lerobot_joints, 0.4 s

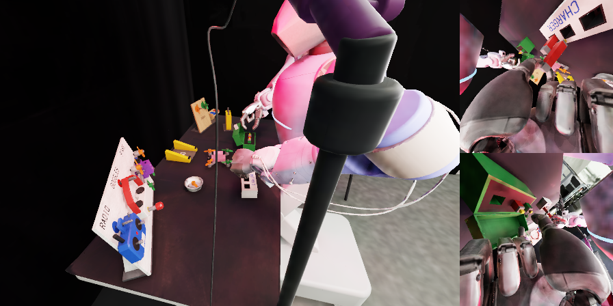R joints 112 -88 -61 125 -86 -21 5, 273 -165 110, -3 66 -75, -100 -2 2, 30, tips -52 -69 199, -48 -107 199, -28 -75 101, -8 -76 93, 11 -84 84. L joints 32 -91 18 129 -86 -23 -2, 270 169 119, -2 -66 -75, 99 7 -8, 15, tips -44 83 192, -44 106 191, -28 79 96, -7 80 91, 13 87 82. Camera 236 816 597, 12 -82 -55, -99 -15 0
{"right_j1.pos": 112.5, "right_j2.pos": -88.0, "right_j3.pos": -61.2, "right_j4.pos": 125.1, "right_j5.pos": -86.3, "right_j6.pos": -21.4, "right_j7.pos": 4.7, "right_grip.pos": 32, "right_thumb_x.pos": -52.1, "right_thumb_y.pos": -68.8, "right_thumb_z.pos": 199.2, "right_index_x.pos": -47.9, "right_index_y.pos": -106.8, "right_index_z.pos": 199.1, "right_middle_x.pos": -28.2, "right_middle_y.pos": -74.5, "right_middle_z.pos": 100.8, "right_ring_x.pos": -8.4, "right_ring_y.pos": -76.0, "right_ring_z.pos": 92.8, "right_little_x.pos": 11.3, "right_little_y.pos": -83.9, "right_little_z.pos": 83.7, "left_j1.pos": 31.7, "left_j2.pos": -90.6, "left_j3.pos": 17.7, "left_j4.pos": 128.8, "left_j5.pos": -86.0, "left_j6.pos": -23.4, "left_j7.pos": -1.6, "left_grip.pos": 15, "left_thumb_x.pos": -44.4, "left_thumb_y.pos": 83.5, "left_thumb_z.pos": 192.0, "left_index_x.pos": -43.9, "left_index_y.pos": 106.3, "left_index_z.pos": 191.4, "left_middle_x.pos": -27.7, "left_middle_y.pos": 78.8, "left_middle_z.pos": 96.3, "left_ring_x.pos": -6.8, "left_ring_y.pos": 80.2, "left_ring_z.pos": 90.7, "left_little_x.pos": 12.5, "left_little_y.pos": 86.6, "left_little_z.pos": 82.2}

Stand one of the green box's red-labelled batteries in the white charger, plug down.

{"right_j1.pos": 111.8, "right_j2.pos": -86.9, "right_j3.pos": -61.7, "right_j4.pos": 124.3, "right_j5.pos": -87.0, "right_j6.pos": -23.2, "right_j7.pos": 4.8, "right_grip.pos": 34, "right_thumb_x.pos": -51.8, "right_thumb_y.pos": -69.3, "right_thumb_z.pos": 199.1, "right_index_x.pos": -47.6, "right_index_y.pos": -106.2, "right_index_z.pos": 198.9, "right_middle_x.pos": -28.1, "right_middle_y.pos": -74.5, "right_middle_z.pos": 100.9, "right_ring_x.pos": -8.4, "right_ring_y.pos": -76.1, "right_ring_z.pos": 92.8, "right_little_x.pos": 11.3, "right_little_y.pos": -83.9, "right_little_z.pos": 83.7, "left_j1.pos": 31.2, "left_j2.pos": -91.3, "left_j3.pos": 17.2, "left_j4.pos": 128.9, "left_j5.pos": -86.2, "left_j6.pos": -24.0, "left_j7.pos": -0.7, "left_grip.pos": 6, "left_thumb_x.pos": -44.5, "left_thumb_y.pos": 83.3, "left_thumb_z.pos": 192.1, "left_index_x.pos": -43.9, "left_index_y.pos": 106.4, "left_index_z.pos": 191.4, "left_middle_x.pos": -27.7, "left_middle_y.pos": 78.8, "left_middle_z.pos": 96.3, "left_ring_x.pos": -6.8, "left_ring_y.pos": 80.2, "left_ring_z.pos": 90.7, "left_little_x.pos": 12.5, "left_little_y.pos": 86.6, "left_little_z.pos": 82.2}
